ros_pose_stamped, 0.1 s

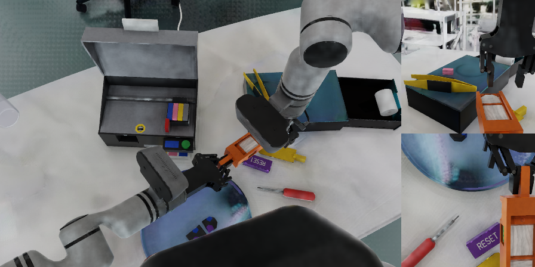R 305 -231 132, 3 -5 -100, 95 30 1, 41. L 291 -115 101, 27 -88 -40, -95 -31 3, 10. Camera 101 10 725, 40 -14 -91, -34 -94 0
right_pose: {position: {x: 0.3053, y: -0.2307, z: 0.1320}, orientation: {x: 0.591, y: 0.806, z: -0.011, w: 0.024}}
right_gripper: {position: 0.0413}
left_pose: {position: {x: 0.2906, y: -0.1149, z: 0.1011}, orientation: {x: 0.683, y: -0.482, z: 0.436, w: 0.334}}
left_gripper: {position: 0.0099}

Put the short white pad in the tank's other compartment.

right_pose: {position: {x: 0.3042, y: -0.2320, z: 0.1317}, orientation: {x: 0.591, y: 0.806, z: -0.011, w: 0.025}}
right_gripper: {position: 0.0419}
left_pose: {position: {x: 0.2874, y: -0.1091, z: 0.1006}, orientation: {x: 0.683, y: -0.483, z: 0.436, w: 0.333}}
left_gripper: {position: 0.0000}
